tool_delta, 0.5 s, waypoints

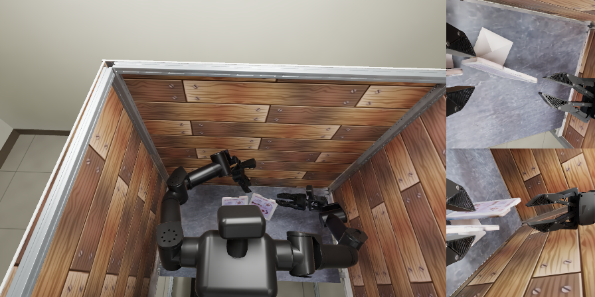R 339 1366 460, -89 37 25, 37 28 89, 32. L 165 1339 516, 51 80 -31, -10 -30 -95, 43. Camera 1630, 1 86 51, 100 -1 0

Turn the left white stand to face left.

R502499498500500500502 L450511521508460484506
